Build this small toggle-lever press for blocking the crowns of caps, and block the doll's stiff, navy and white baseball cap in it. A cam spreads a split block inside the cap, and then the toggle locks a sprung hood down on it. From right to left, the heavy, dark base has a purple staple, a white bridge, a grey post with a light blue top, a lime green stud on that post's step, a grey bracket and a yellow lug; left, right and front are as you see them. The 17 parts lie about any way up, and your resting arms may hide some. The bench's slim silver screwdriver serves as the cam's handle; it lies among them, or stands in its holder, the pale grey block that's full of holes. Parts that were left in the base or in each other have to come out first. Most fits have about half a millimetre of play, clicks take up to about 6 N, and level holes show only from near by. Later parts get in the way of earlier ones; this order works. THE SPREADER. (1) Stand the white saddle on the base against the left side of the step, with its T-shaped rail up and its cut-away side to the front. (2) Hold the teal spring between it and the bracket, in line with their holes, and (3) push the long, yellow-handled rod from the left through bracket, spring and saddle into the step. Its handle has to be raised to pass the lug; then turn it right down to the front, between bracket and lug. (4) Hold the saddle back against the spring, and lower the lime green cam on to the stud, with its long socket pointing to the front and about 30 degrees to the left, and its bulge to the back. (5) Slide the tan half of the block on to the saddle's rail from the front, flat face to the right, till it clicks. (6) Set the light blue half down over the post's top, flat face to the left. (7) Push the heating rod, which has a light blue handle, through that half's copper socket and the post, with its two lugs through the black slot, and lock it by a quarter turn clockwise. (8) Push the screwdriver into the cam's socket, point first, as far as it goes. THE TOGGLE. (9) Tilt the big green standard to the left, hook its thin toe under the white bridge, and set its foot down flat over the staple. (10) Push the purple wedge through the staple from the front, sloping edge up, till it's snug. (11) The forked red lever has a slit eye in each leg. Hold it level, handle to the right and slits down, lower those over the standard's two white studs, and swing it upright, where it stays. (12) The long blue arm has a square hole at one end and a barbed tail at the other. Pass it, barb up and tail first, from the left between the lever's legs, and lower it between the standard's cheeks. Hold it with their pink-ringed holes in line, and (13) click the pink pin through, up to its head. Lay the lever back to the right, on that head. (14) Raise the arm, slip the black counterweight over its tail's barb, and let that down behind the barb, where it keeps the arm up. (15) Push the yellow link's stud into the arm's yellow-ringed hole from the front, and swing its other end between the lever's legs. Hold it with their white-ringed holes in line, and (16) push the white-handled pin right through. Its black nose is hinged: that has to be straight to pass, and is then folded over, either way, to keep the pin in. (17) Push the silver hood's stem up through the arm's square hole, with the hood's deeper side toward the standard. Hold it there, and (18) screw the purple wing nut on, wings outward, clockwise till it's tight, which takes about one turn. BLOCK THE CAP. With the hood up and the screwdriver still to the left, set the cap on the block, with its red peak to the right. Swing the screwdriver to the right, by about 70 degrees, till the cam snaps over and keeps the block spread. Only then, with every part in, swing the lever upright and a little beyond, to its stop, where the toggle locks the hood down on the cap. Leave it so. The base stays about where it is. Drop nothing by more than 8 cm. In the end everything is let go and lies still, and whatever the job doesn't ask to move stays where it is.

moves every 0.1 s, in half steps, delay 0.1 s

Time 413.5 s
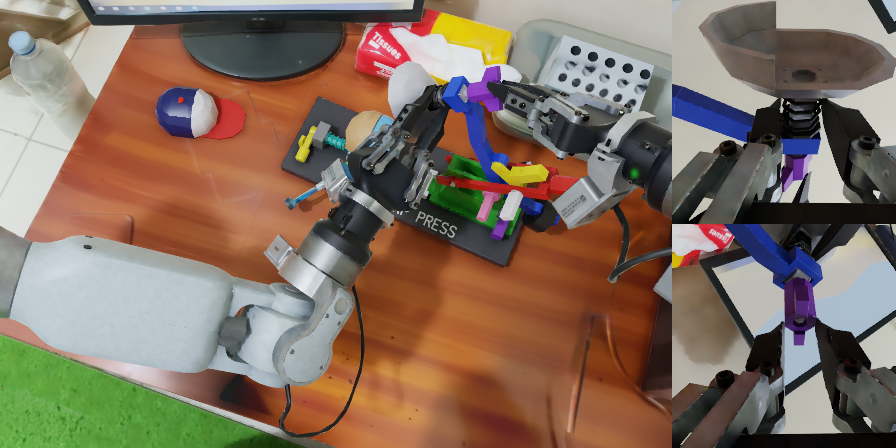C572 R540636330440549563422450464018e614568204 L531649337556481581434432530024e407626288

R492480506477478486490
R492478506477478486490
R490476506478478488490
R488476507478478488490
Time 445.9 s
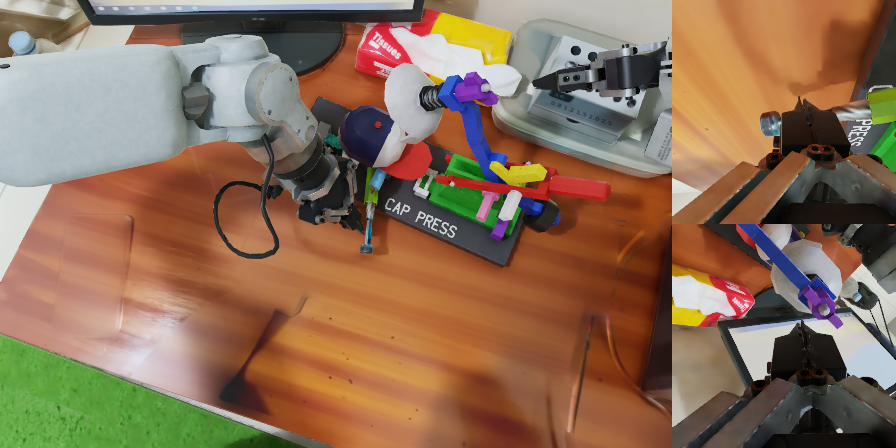C572 R548634329438573530423452459000e582537228 L515703313543587477550498587000e407599295

L535498501
L528498506
L526498505
L526498505
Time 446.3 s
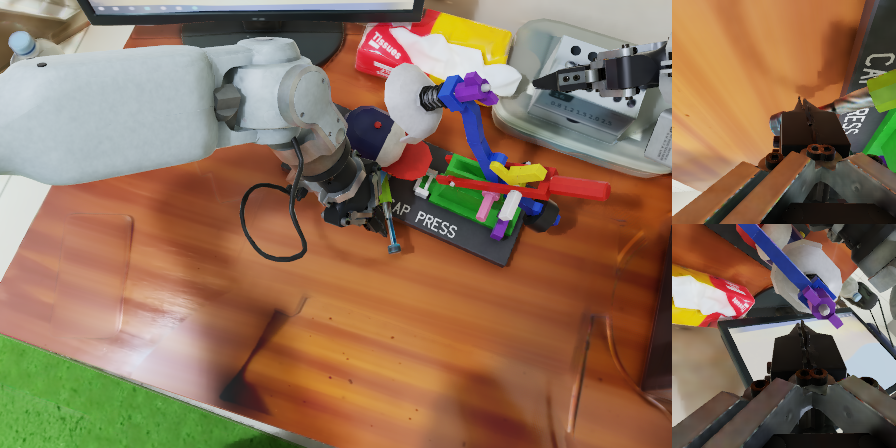C572 R548634329438573530423452459000e582537228 L521703313544587477550498587000e413600297

L526498505
L510498504
L494498502
L485498500
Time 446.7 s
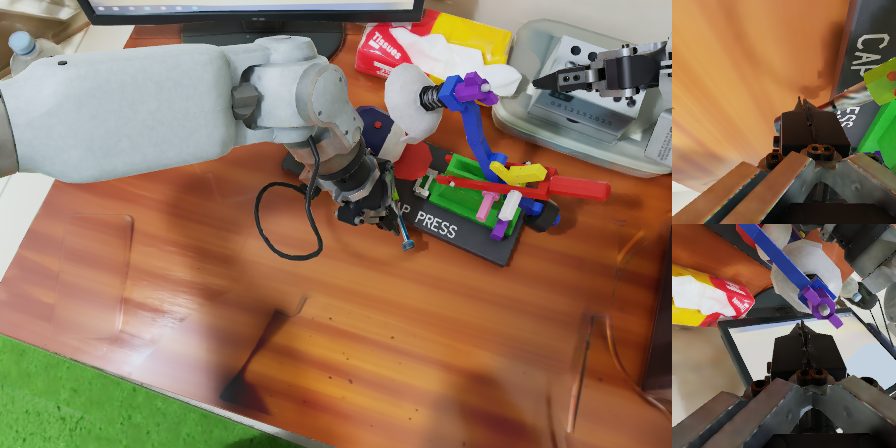C572 R548634329438573530423452459000e582537228 L523703314544587477549498587000e415600297

L484498498
L480482504
L479464511
L478452515
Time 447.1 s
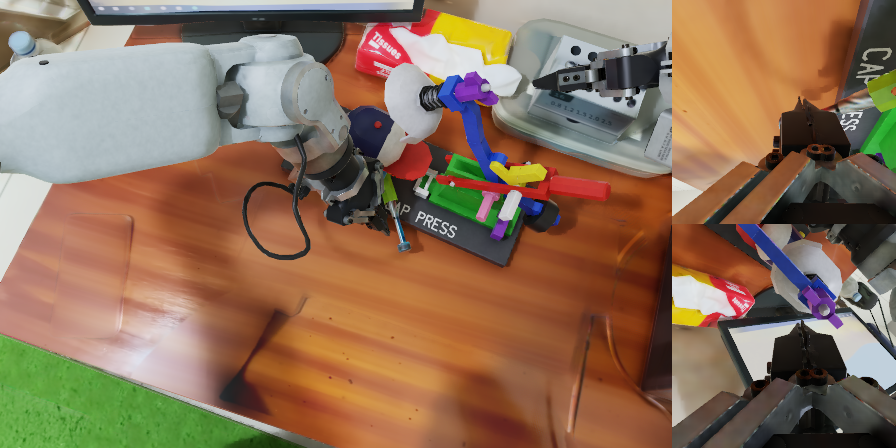C572 R548634329438573530423452459000e582537228 L519701314544587477549498587000e411599296

L479452513e471484492
L486470508e481494495
L497488503
hold
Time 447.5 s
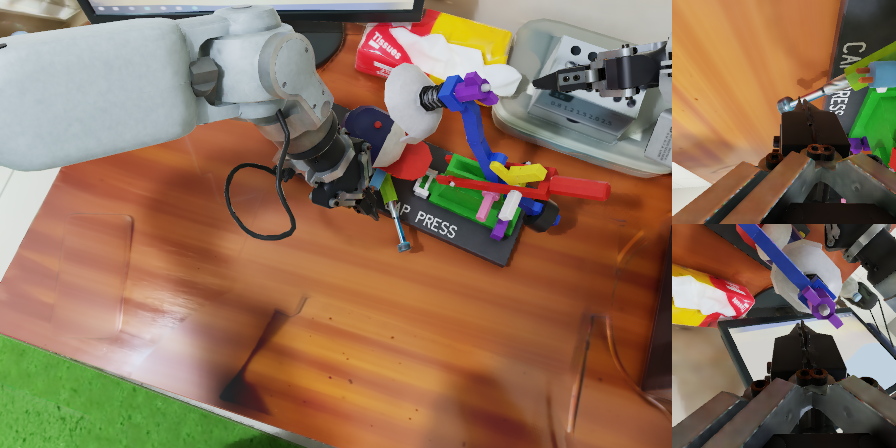C572 R548634329438573530423452459000e582537227 L517695316544587477549498587000e406596295

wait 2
R510498494496508506540 L473484502
R522498485494516511540 L446472505
R529500482493518514540 L437470511
R528506480493518514525 L440472505
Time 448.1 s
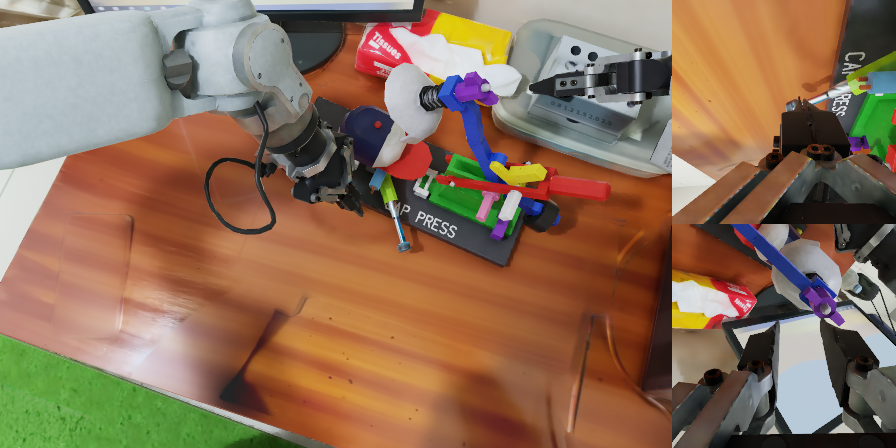C572 R551634327436570533423445467037e584537225 L508691317544587477549498587000e401594293

R528512480493520514512e508494484 L439468504
R528514478492520512505e503490486 L438468506
R529520475491518510500 L440468505
R531522474492518512500 L435468505
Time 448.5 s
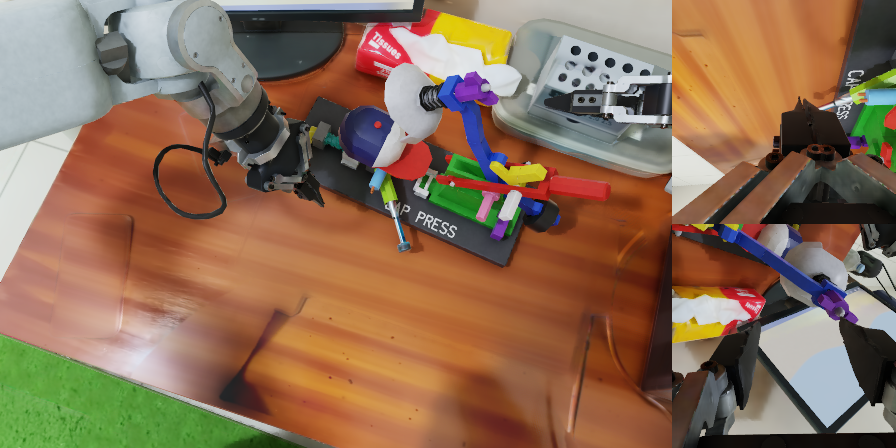C572 R555636324435566538425438478048e587537222 L498685318544587477549498587000e392591289

R532524474492518512500 L438470506
R531526474493520514500 L438470506
R531526474493520514500e514504486 L438468506
R532528474492518512500e513504488 L440470507
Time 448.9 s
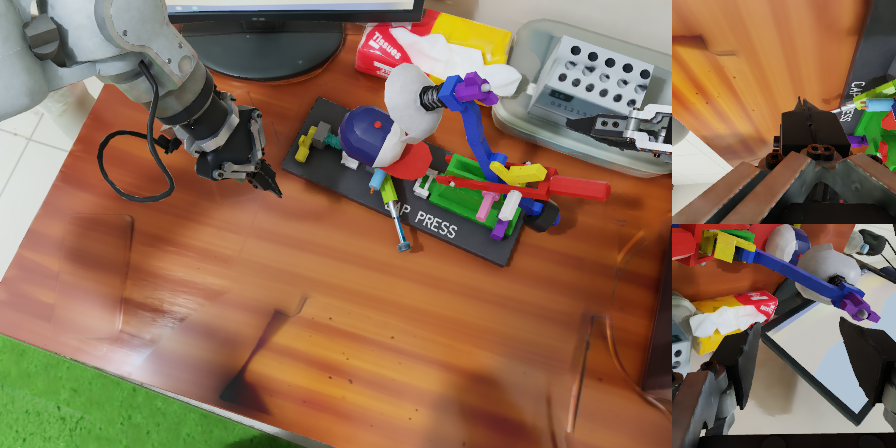C572 R562641319434561544430429493048e592539218 L483678319544587477549498587000e382587283

R532528474492518512500 L440470507
R533530476493520514500 L436468507
R531532474492520512500 L438468508
R527534476492518512500 L438470506
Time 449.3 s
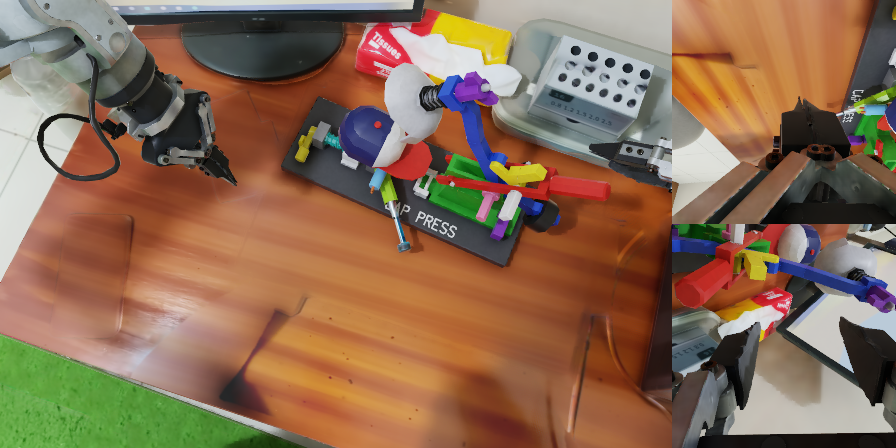C572 R568646314436558549436424506048e596541215 L471672320544587477549498587000e375586276

R525532477493518514500 L438470506
R526532479492518512500 L443472508
R515522485494512507500 L464482508
R511520489496508506500e521518483 L470484506
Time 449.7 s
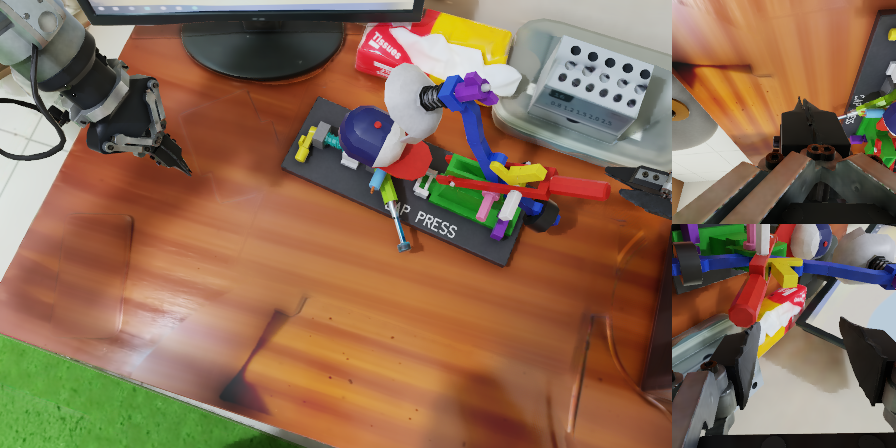C572 R572651311437556554443420516048e599544212 L461667321544587477550498587000e369585271

R511520491496508506500e525522481 L469484504
R511520491496508506500 L469484508
R507514495498506505500 L477486507
R504512494498506505500 L481488506
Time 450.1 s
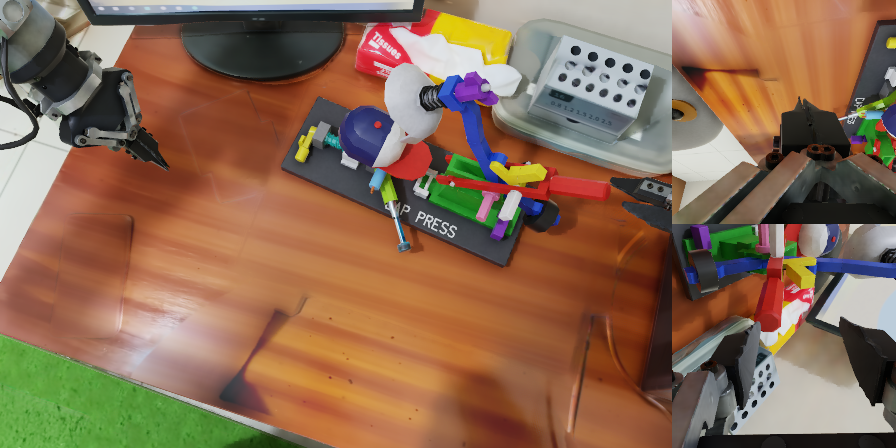C572 R574655309438555555446418520048e602547210 L456665321544587476550499587000e367585269

R505512496500506504500 L483490505
R507512495499504503500 L483492505e495484493
R506512493497504503500 L484492504e497482493
R507510495e512512487 L484492504
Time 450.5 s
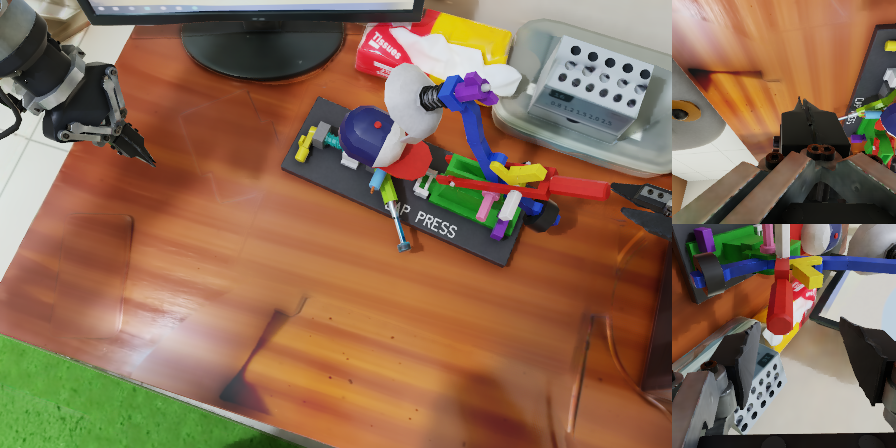C572 R575656309438554557449417523048e603548209 L453663322544587476550498587000e366583267

R507510495499504503500e514512486 L488494503
R504504498 L493496503
L496498502
hold
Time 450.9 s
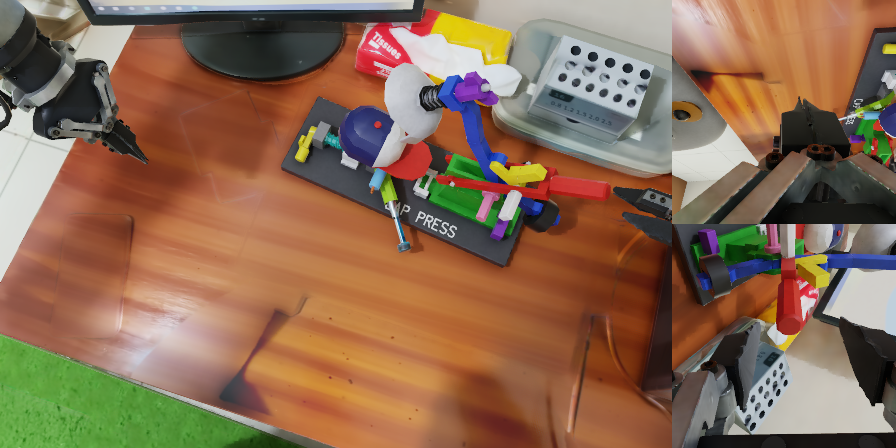C572 R576658308438553558450417524048e605550208 L451662322544587477550498587000e366582267

hold
hold
R487518512500500500484
R474536521500500500484
R466540527497500499488
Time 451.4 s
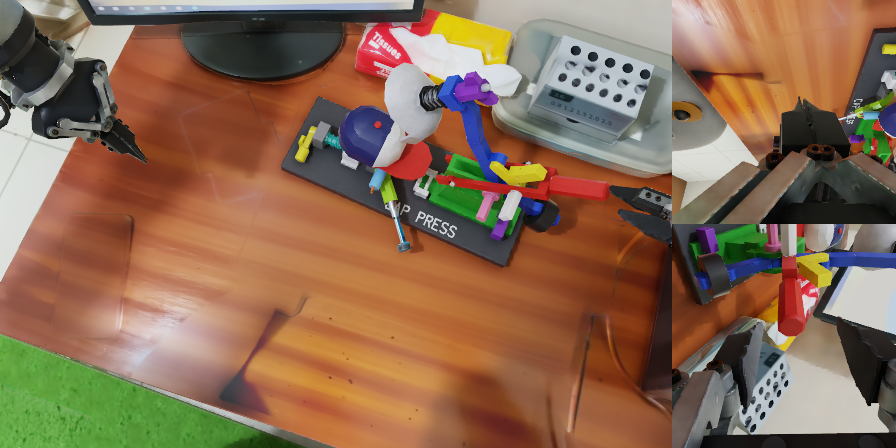C572 R574660310438553558451416524041e605551209 L451662322544587477550498587000e366582267

R470530527
R478516520
R485516515
R485514517
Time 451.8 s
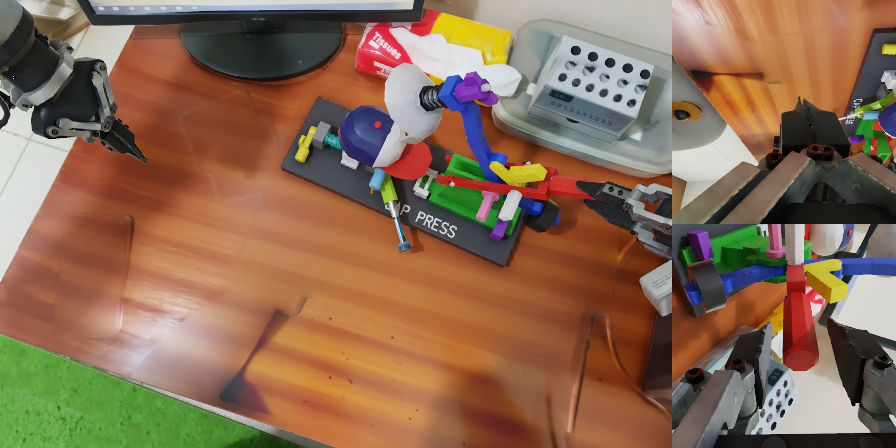C572 R569666314439554558451417525034e603554216 L451662322544587477549498587000e366582267

R485514515
R488510513
R491508510
R491506510
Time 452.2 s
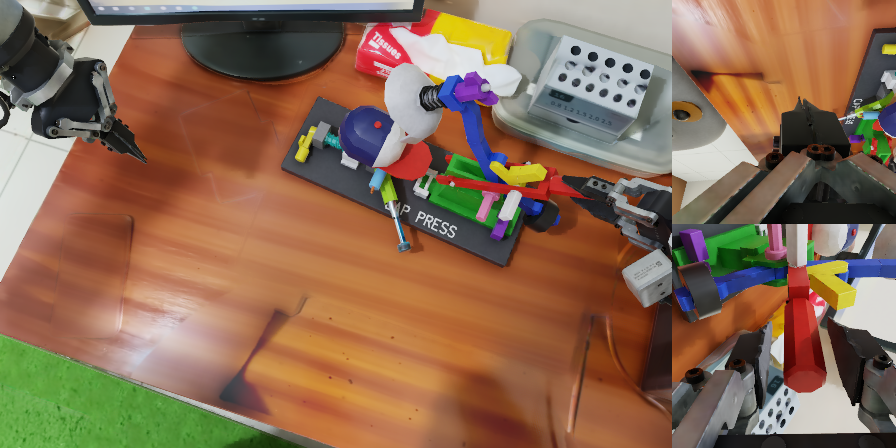C572 R566668316439554558451417525034e602556219 L451662322544587477549498587000e366582267

R491508510
R491508510
R492508507
R496504506
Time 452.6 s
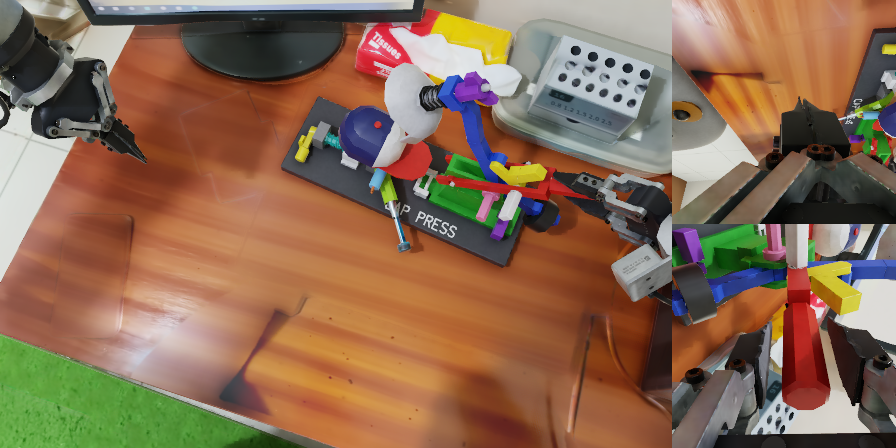C572 R564669318439554558451417525034e602557221 L451662322544587477549498587000e366582267

hold
hold
hold
R500500500500500500466
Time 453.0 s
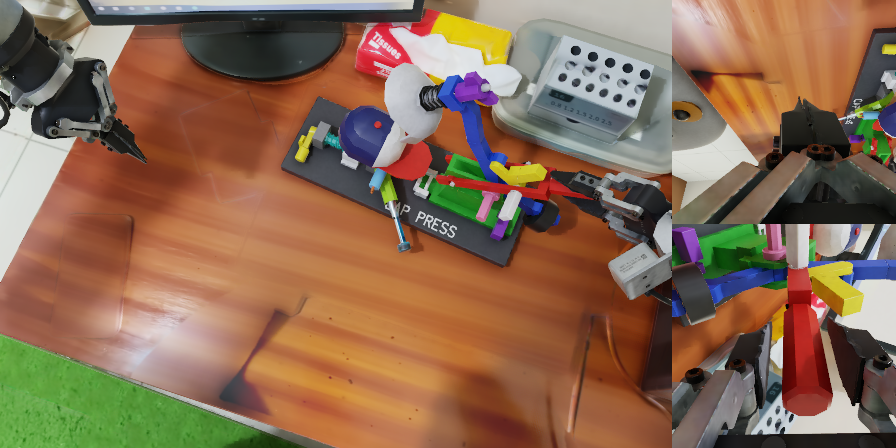C572 R564670319439554558450417525034e602557221 L451662322544587477549498587000e366582267

R500500500500500500466
R500500500500500500475
R500500500500500500481
R500500500500500500481
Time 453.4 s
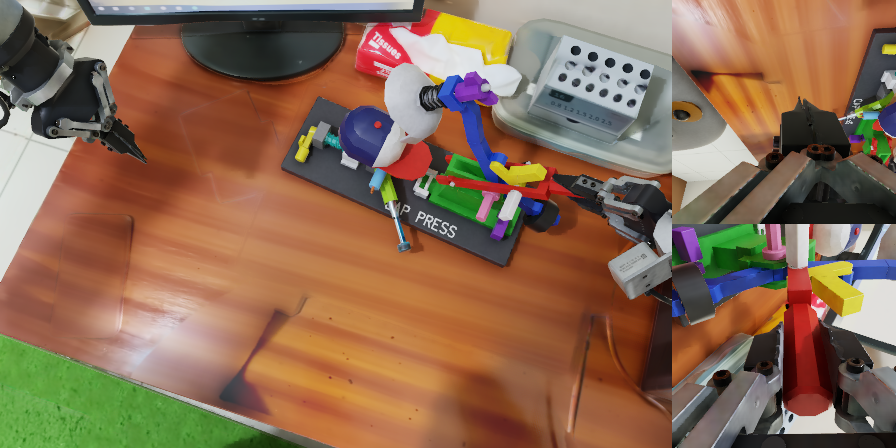C572 R564670319439554558450417525020e601556221 L451662322544587477549498587000e366582267

R500500500500500500481
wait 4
R493488505497498486490
R484474509490496471490
R475468512487496464490
R472470511486498465490
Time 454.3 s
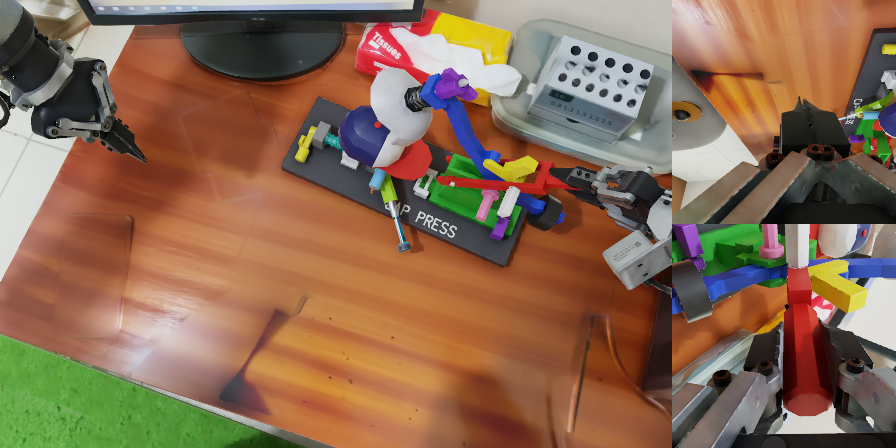C572 R562666320447566553438427529020e594547223 L451662322544587477549498587000e366582267

R470472512486498467490
R469474513486498467490
R467476514484498466490
R465478514484498466490e434460514
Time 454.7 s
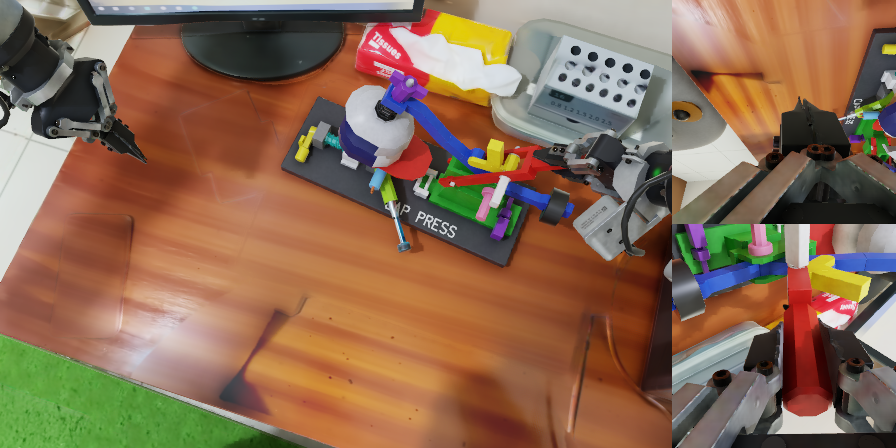C572 R557661323462580546425444536020e581535226 L451662322544587477549498587000e366582267

R465480514486496465490e447474513
R465484514486498467490
R463486515484498467490
R464488517484498467490e446498531
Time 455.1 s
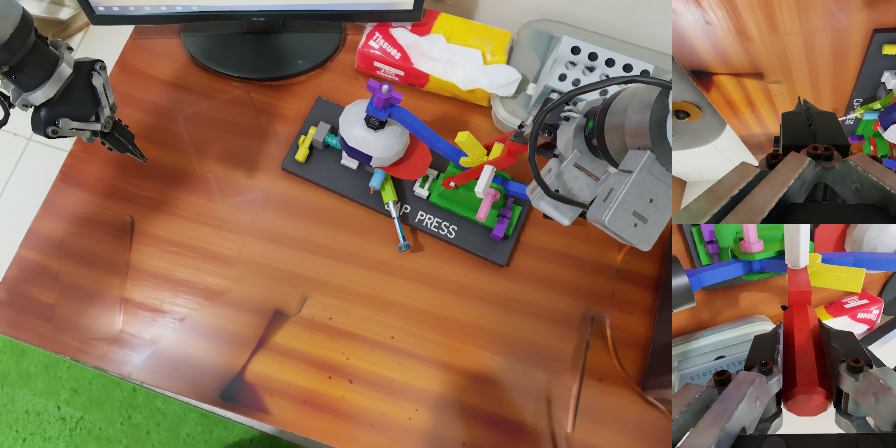C572 R550657326483591537414468540020e567529230 L451662322544587477549498587000e366582267

R464492517484498467490e462512533
R464496517485498469490
R474498511492496480490
R480500508493498483490e496520521
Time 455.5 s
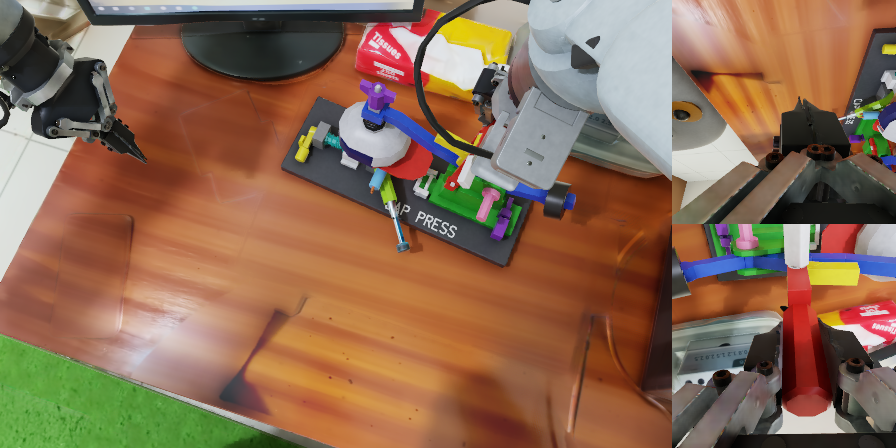C572 R543656329504596526409493541020e556531238 L451662322544587477549498587000e366582267

R482500509491500484490e508530525
R486500508494498490490
R487502505496500491490
R487502505495500489490e508526519
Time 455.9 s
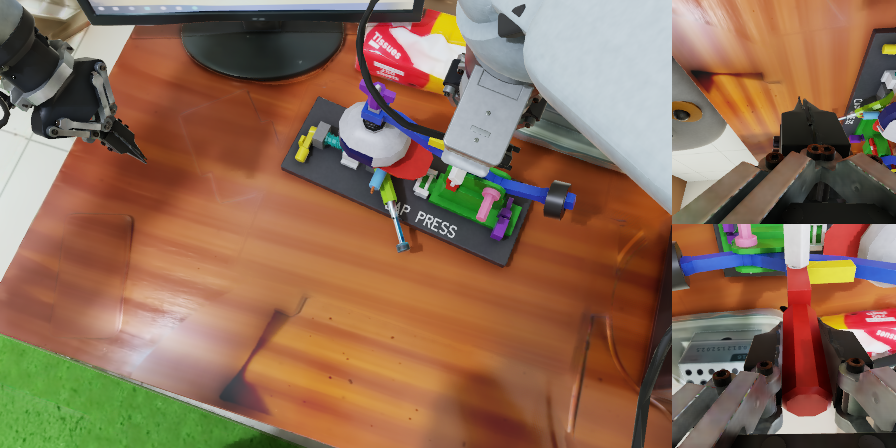C572 R540656330513597522409502542020e554535242 L451662322544587477549498587000e366582267

R485502506495498489490e514532523
R488502507494500492490
R488502507494500490490
R486502508495500489490e511540526
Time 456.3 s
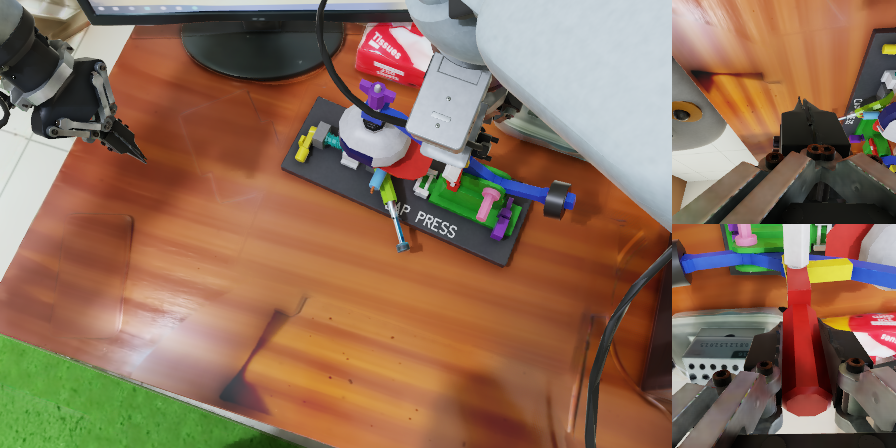C572 R538656331520596519410510542020e555539245 L451662322544587477549498587000e366582267

R491502504498498494490e524536516
R493502503
R494502502
R494502500
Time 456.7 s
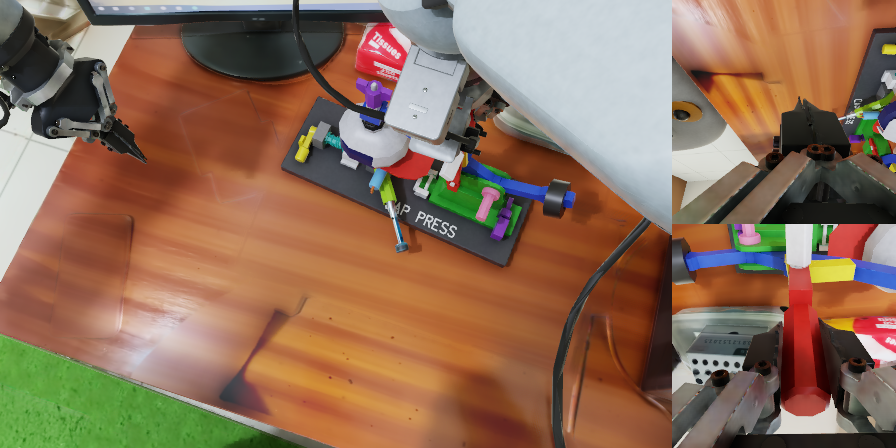C572 R537656332524596517410515541021e557544248 L451662322544587477549498587000e366582267

R494502500
R494502502
R494502502
R494502500
R494502500
R494502502
R494502502
R494502500
R494502500
R494502502
R496500502500500500514
R500500500500500500508
R498500501500500500506e523518504
Re523516504
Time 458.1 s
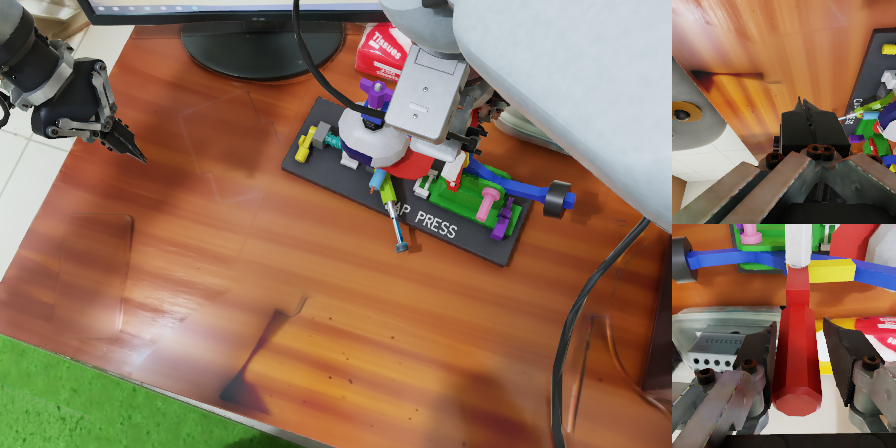C572 R538656332525595517410516541028e558544248 L451662322544587477550498587000e366582267

R488482498
R485460495
R477426492e525490483
R472408490e528488480
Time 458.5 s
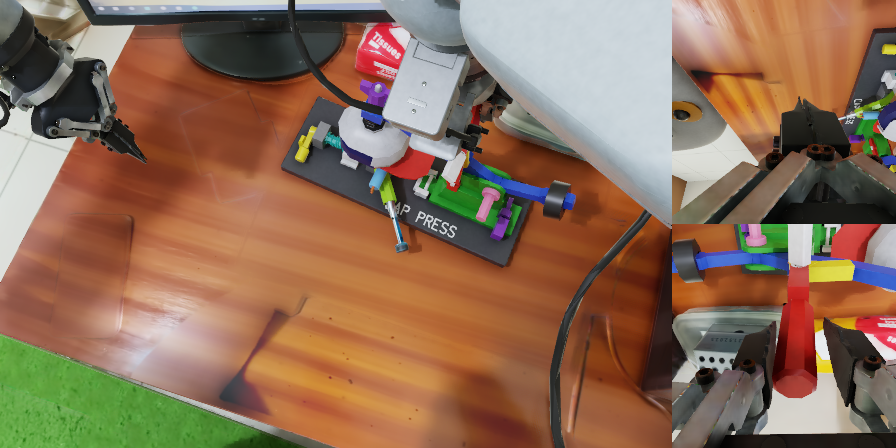C572 R537651330525595516411517542029e560544247 L451662322544587477550498587000e366582267

R465404488
R467402488
R485436495
R496476502
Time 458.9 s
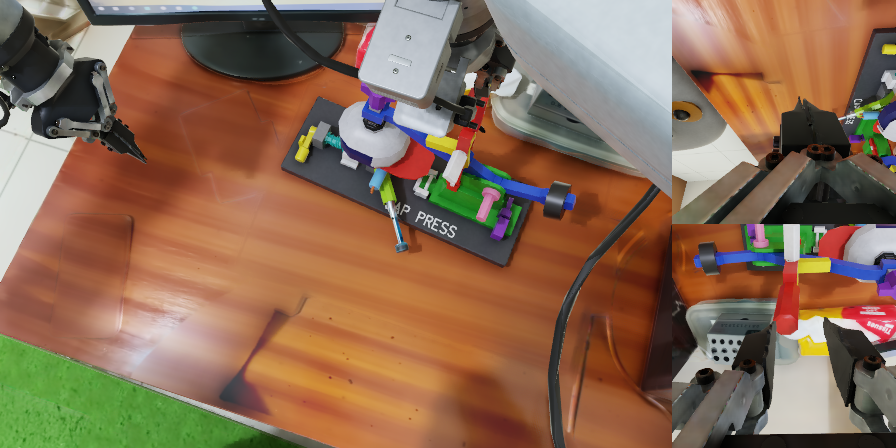C572 R532634328523596517410515541029e562540243 L451662322544587477550498587000e366582267

hold
hold
hold
hold
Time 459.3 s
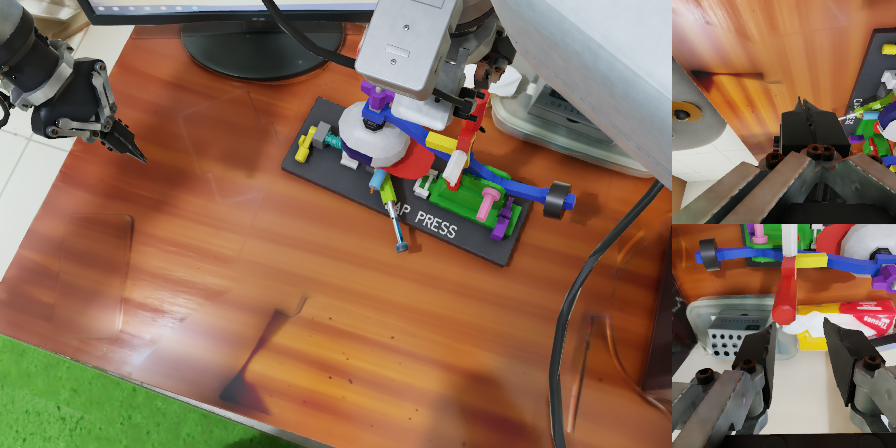C572 R531632328523596517410515541029e562539242 L451662322544587477550498587000e366582267

hold
hold
hold
hold
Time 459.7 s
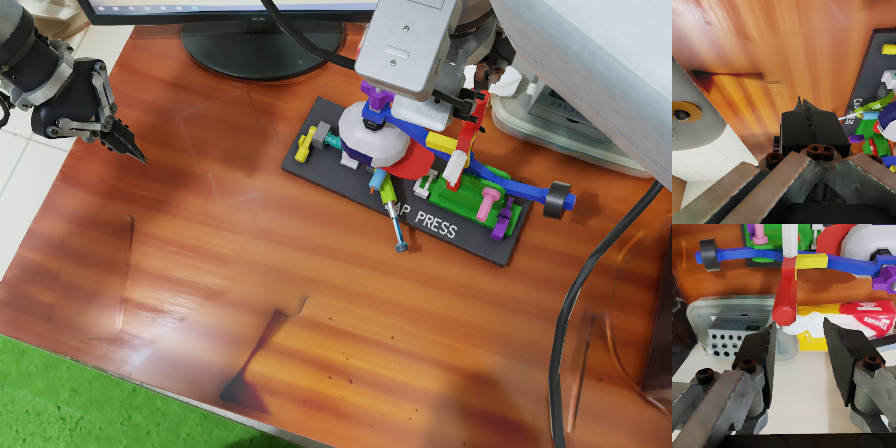C572 R531632328524596517410515541029e562539242 L451662322544587477550498587000e366582267

hold
hold
hold
hold
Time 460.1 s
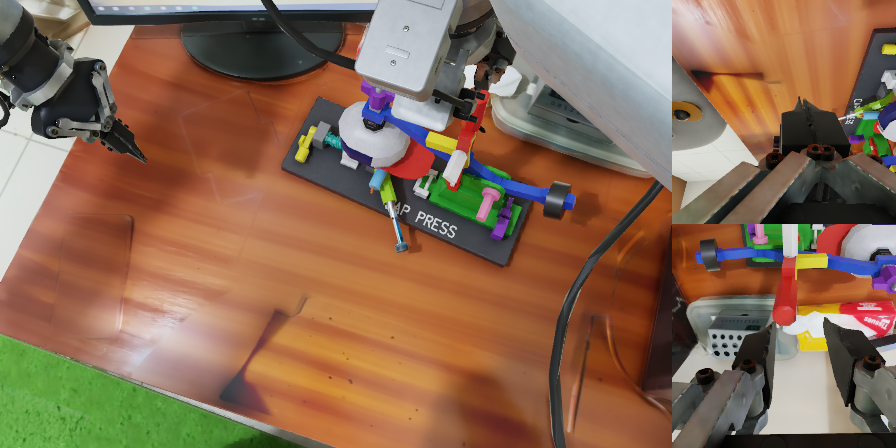C572 R531632328524596517410515541029e562539242 L451662322544587477550498587000e366582267

done
